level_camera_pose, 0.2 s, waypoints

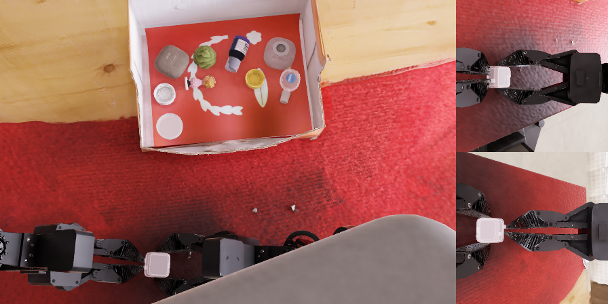R -102 897 53, -81 58 3, 4 -1 100, 35. L -137 877 54, 65 76 -3, -5 1 -100, 3. Camera 907, 0 97 25, 100 0 0
R474724263419558503504499600035 L466719264565576497495501400003

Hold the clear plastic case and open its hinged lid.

R475724263419559503504500600030 L466721263564576497495500400000
